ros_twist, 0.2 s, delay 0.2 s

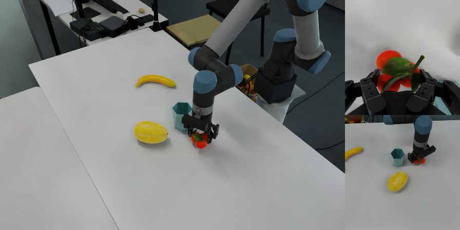R 588 238 42, 0 0 -100, 61 -80 0, 70. Camera 1035 926 955, -31 -65 -70, -90 43 0

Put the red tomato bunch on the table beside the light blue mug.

twist: {linear: {x: -0.001, y: 0.001, z: -0.040}, angular: {x: 0.00, y: 0.00, z: 0.00}}
gripper: {position: 0.030}
